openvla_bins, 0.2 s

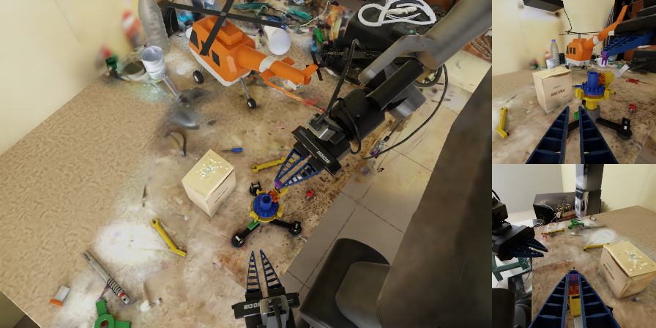R 74 34 616, -74 67 8, -59 -70 40, 13. L 24 186 603, -18 -86 47, 98 -15 9, 13. Camera 733, 0 -48 -88

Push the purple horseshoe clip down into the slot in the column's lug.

131 130 136 138 131 112 0 128 128 128 128 128 128 33
